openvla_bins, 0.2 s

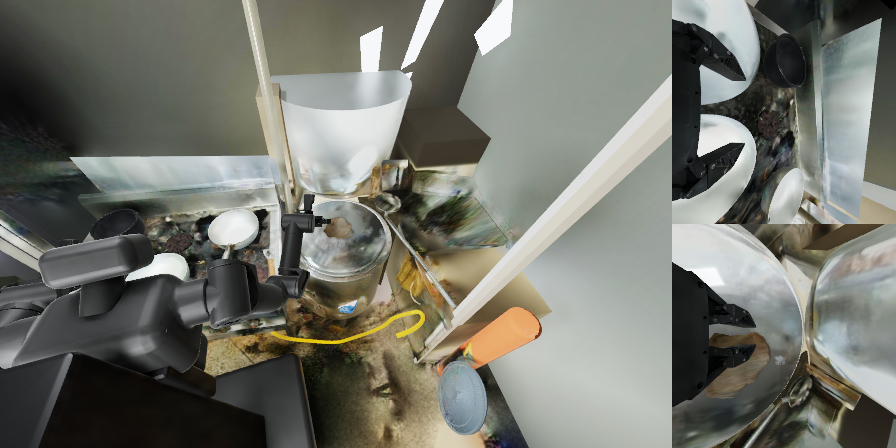R -49 -17 1286, 40 -2 92, 92 6 -40, 34. L -906 137 1015, 2 -21 98, 100 2 -2, 108. Camera 1025, 0 -67 -75

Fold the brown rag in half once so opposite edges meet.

131 127 130 128 129 128 80 128 128 128 128 128 128 255
